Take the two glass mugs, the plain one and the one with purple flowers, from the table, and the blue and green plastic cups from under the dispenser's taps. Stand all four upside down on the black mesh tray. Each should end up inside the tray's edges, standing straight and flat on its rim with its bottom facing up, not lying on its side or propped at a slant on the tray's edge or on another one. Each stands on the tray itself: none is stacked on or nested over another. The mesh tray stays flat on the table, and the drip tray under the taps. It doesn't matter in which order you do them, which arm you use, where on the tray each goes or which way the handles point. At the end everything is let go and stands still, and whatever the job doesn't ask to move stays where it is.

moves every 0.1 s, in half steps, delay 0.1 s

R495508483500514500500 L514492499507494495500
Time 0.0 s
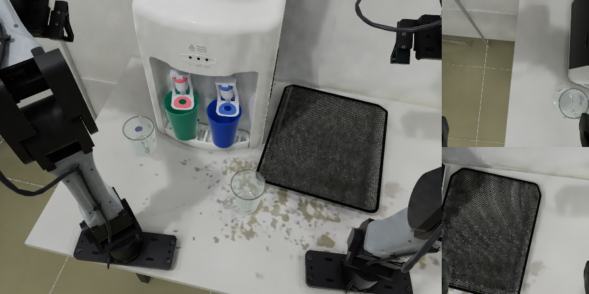C555 R591601370506586550599499489098 L422604389505588548599500489098

R490516465498528500500 L527486501515488491500
R474528448496532503500 L546480494520484486500
R458530438498528502500 L561468487526484485500
R459530442498524502500 L561462489528486487500
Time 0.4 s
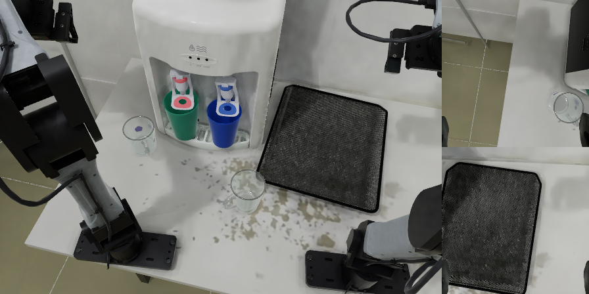C555 R586606364510588547598500480098 L427604387505586552600497496098

R458536449496518501500 L561466487530486486500
R455542455492514501500 L561476487530488485500
R451550456488508502500 L562480483529488483500
R467538465492508501500 L547480492526490485500
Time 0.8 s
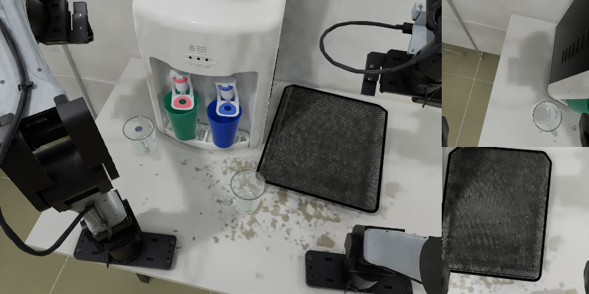C555 R577612357510589544597501478098 L436602383505579562600492502098

R465538464490504500500 L545478492526492487500
R458542461487500496500 L547484490526492487500
R444550457483492497500 L554490482528492485500
R463540462485498497500 L542484486524494488500
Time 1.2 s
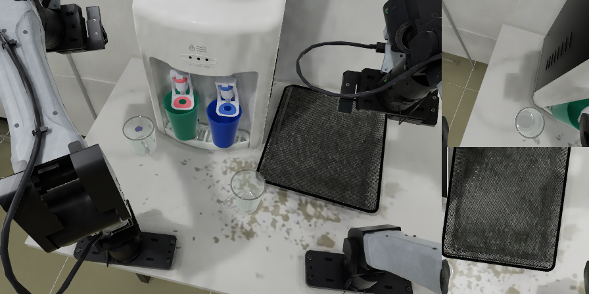C555 R568619353507591540599500483098 L443601380506572569599487505098

R465538464484496493500 L537480489525494490500
R459536463484490489500 L535484494525496490500
R444544459481482487500 L541496491525496490500
R466536468484490489500 L527490491519496493500
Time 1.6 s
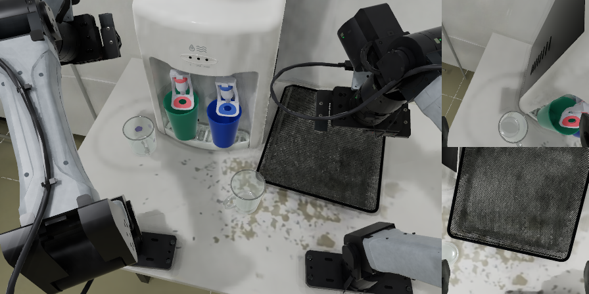C555 R558624349505594534600497493098 L450601376508565576598481505098

R467532473485492484500 L519484494519496494500
R457528475489488482500 L514484499518496497500
R442532472488480480500 L520496498516500497500
R437530477492480479500 L514494498512500498500
